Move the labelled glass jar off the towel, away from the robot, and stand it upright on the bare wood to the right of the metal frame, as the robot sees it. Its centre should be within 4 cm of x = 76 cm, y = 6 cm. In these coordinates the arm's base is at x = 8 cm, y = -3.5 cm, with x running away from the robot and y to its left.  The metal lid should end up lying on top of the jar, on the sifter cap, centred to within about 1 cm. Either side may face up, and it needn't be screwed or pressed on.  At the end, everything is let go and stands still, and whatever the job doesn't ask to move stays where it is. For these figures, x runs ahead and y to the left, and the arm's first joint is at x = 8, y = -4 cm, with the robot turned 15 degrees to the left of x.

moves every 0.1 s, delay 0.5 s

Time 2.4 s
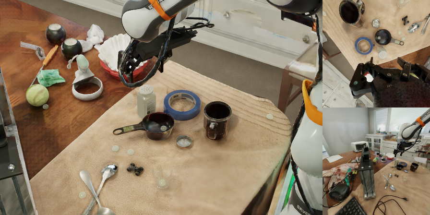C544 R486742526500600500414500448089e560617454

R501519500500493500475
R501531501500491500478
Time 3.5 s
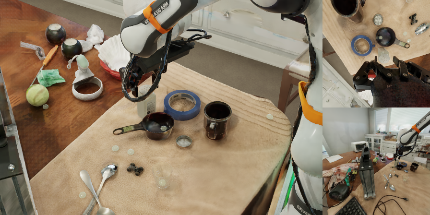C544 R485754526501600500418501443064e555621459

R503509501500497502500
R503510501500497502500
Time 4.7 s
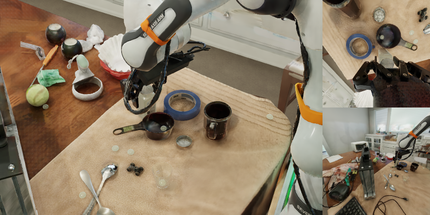C544 R486763526502600500419501442064e551624463

R501499497
R500498497
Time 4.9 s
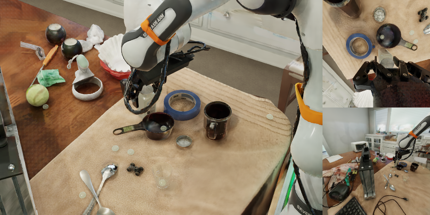C544 R485763527501600500419501441064e551624463

R500497498
R500497498
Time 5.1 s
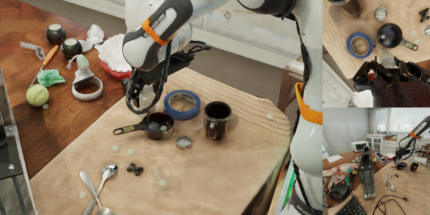C544 R486763527501600500420501440064e551624463

R500497499
R500498499
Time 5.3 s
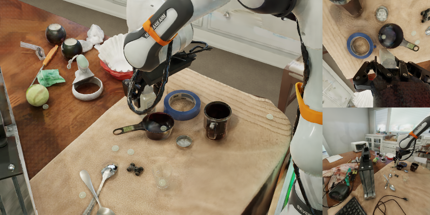C544 R486764527501600500420500439064e551624463

hold
hold
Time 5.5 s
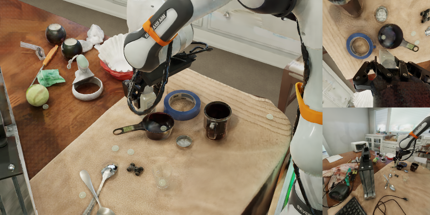C544 R486764527500600500420500439064e551624463

hold
hold
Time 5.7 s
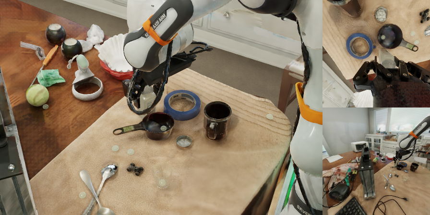C544 R486764527500600500420500440064e552624463

R500500500500500499460
R500500500500500499460
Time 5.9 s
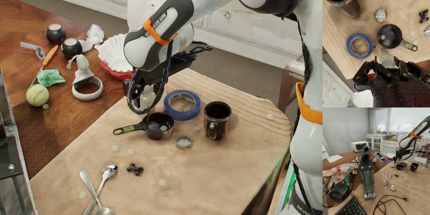C544 R486763526500600500420500440064e552624463

R500500500500500499460
R500500500500500499460
R500500500500500499460
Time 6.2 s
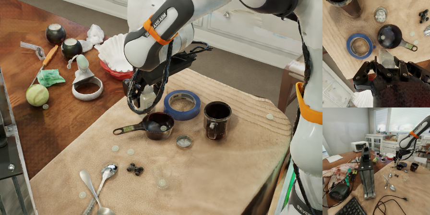C544 R486763526500600500420500440064e552624463

R500500500500500499460
R500500500500500499460
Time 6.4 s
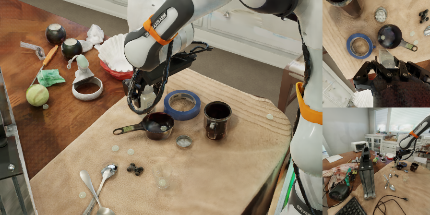C544 R486763526500600500420500440056e552624463

hold
hold
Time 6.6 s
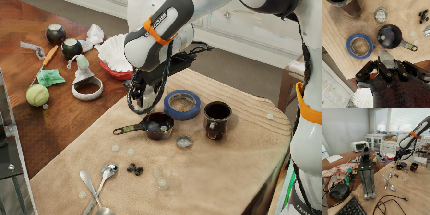C544 R486763526500600500420500440043e552624463

hold
hold
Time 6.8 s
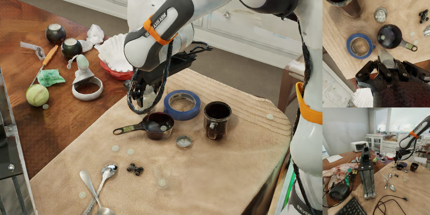C544 R486763526500600500420500440043e552624463

R501490501
R501480502
R496461502
R490444502
R485446501
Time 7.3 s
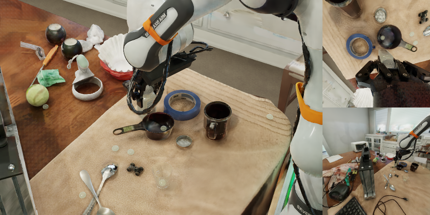C544 R486763526500600500420500440043e552624462

R483456499
R488474499
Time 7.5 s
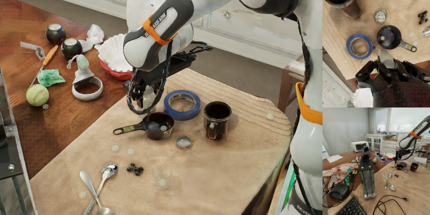C544 R486763526501600499420500439043e552623462

R493490501
R497498503
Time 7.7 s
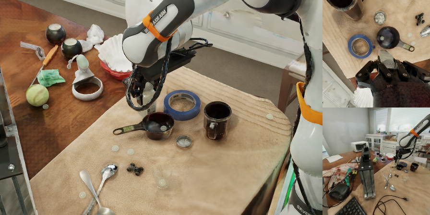C544 R486759526501600499421500439043e553622461

R498501504
R498500504
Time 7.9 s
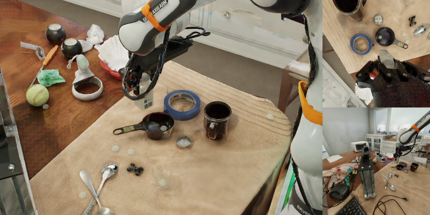C544 R484750525501600499421500439043e556620458

R498500504
R498500504
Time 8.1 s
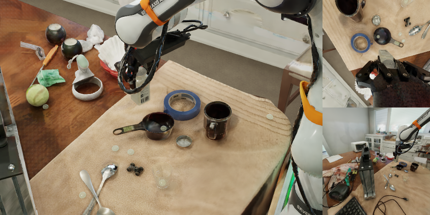C544 R482746525500600499421500439043e557619456

R498500504
R498501504
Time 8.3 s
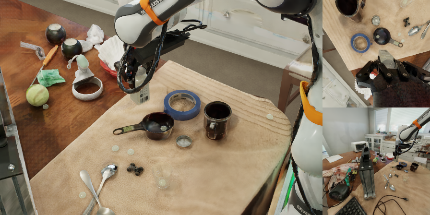C544 R482746524500600499421500439043e557619456

R498501503
R499502502
